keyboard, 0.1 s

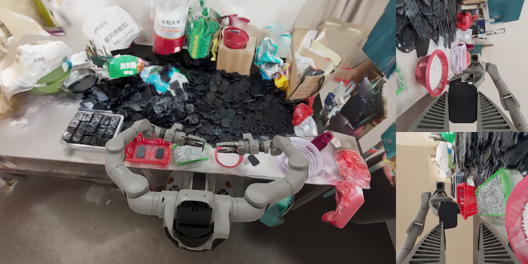R 141 1166 634, -98 19 8, 19 98 -4, 67. L 35 1146 655, 97 18 -15, 18 -98 0, 53. Camera 1346, 1 84 54, 100 -1 0

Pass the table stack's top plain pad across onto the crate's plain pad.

R> d18 f7 w6 q2 l6 L> a17 f4 w4 i1 j6 x4
